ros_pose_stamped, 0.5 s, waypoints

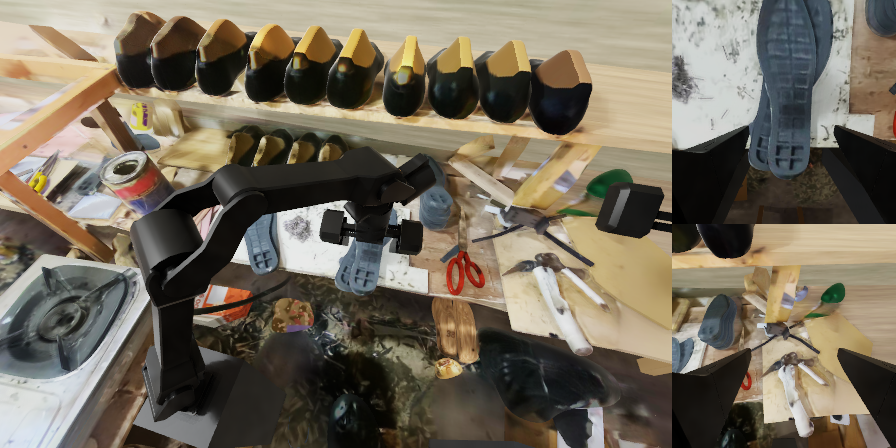R 354 -319 274, 74 -3 -67, -2 -100 1, 86. L 330 57 84, 20 1 -98, 7 -100 1, 86. Camera 3 36 591, 58 16 -80, 26 -97 -1
right_pose: {position: {x: 0.3545, y: -0.3187, z: 0.2742}, orientation: {x: 0.915, y: -0.008, z: 0.403, w: 0.011}}
right_gripper: {position: 0.0860}
left_pose: {position: {x: 0.3303, y: 0.0568, z: 0.0836}, orientation: {x: 0.994, y: 0.036, z: 0.102, w: 0.000}}
left_gripper: {position: 0.0857}

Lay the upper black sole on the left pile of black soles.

right_pose: {position: {x: 0.3545, y: -0.3190, z: 0.2742}, orientation: {x: 0.915, y: -0.008, z: 0.404, w: 0.011}}
left_pose: {position: {x: 0.3285, y: 0.0554, z: 0.0371}, orientation: {x: 0.994, y: 0.035, z: 0.101, w: -0.004}}
left_gripper: {position: 0.0802}
